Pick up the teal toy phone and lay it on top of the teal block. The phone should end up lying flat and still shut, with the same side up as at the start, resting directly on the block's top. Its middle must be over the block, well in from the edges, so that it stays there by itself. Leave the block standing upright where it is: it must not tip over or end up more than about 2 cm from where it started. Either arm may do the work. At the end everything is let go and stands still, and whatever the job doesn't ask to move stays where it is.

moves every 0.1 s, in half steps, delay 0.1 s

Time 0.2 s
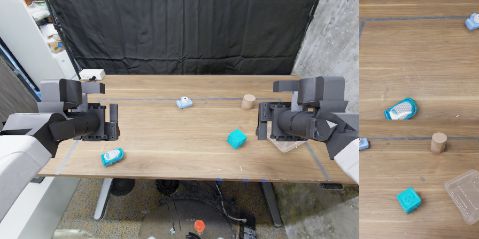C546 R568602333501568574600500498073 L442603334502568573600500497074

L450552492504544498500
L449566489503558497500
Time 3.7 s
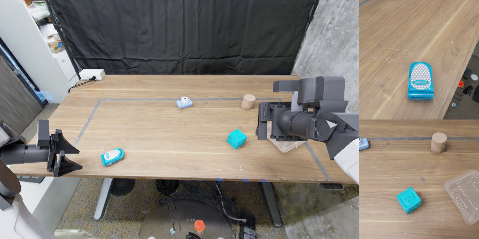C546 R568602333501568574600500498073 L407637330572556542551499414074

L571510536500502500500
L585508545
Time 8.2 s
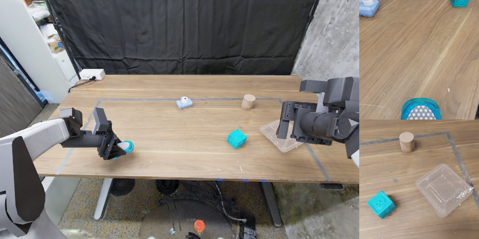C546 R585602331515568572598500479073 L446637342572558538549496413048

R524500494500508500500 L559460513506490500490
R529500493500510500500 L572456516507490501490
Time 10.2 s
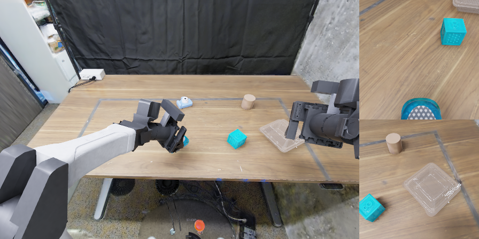C546 R590602329520568571596500473073 L500633346565562544558497418048

L571462534511490493490
L584462537511488493490
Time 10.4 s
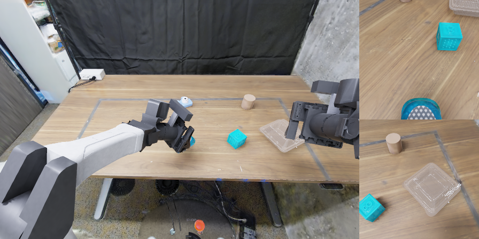C546 R590602329520568571596500473073 L505633346564562544559497419048

L571462528511492493490
L575464526509492492490
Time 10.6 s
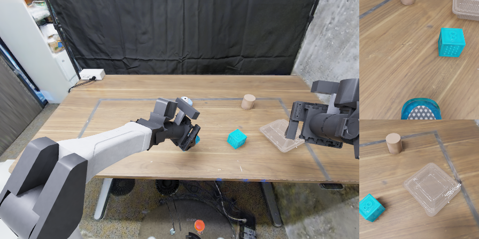C546 R590602329520568571596500473073 L511634348563562546560498420048

L576464530509490492490
L588464535509490492490
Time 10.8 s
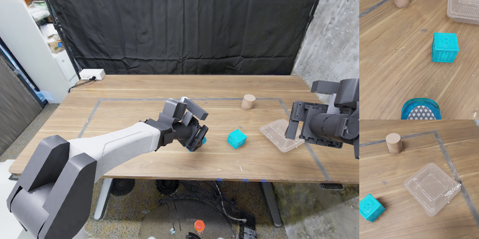C546 R590602329520568571596500473073 L517634348563563546561498420048

L571464528509492492490
L573466522509494492490
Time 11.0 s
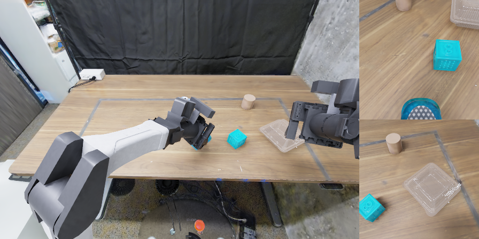C546 R590602329520568571596500473073 L523634350562562548562499422048

L572466524509492492490
L578466529509492492490
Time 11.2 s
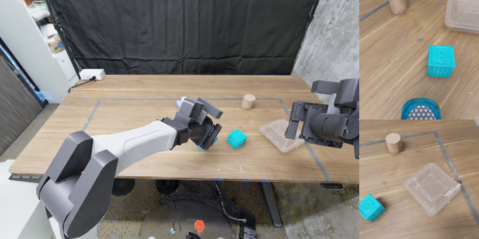C546 R590602329520568571596500473073 L528634350562562548562499422048

L573470522506492492490
L561470515505494494490
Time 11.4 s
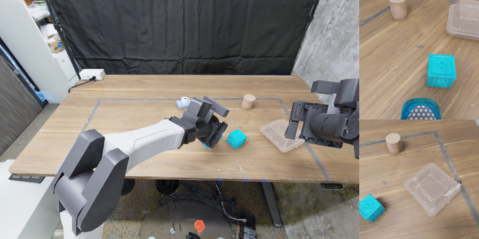C546 R590602329520568571596500473073 L534634352561561550564500423048

L547472513504494495490
L535474514504494495490
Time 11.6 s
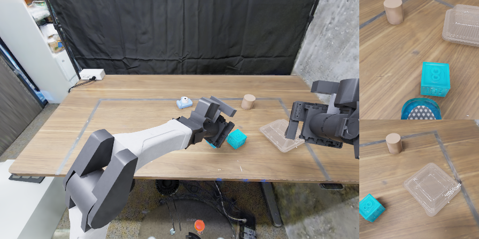C546 R590602329520568571596500473073 L539633352561560551564500423048

L530476514503496497490
L528478510
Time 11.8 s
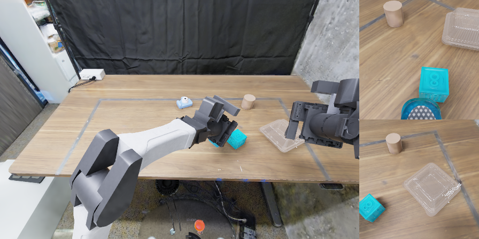C546 R590602329520568571596500473073 L541633353561560552565500424048

L526478509
L525478505501498496490
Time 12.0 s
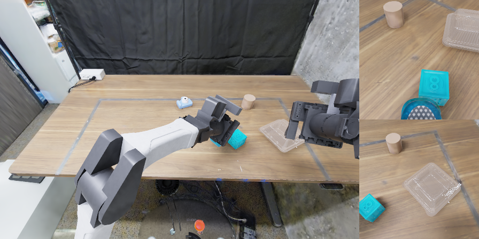C546 R590602329520568571596500473073 L542633354560560553566501424048

L526478503
L527478505
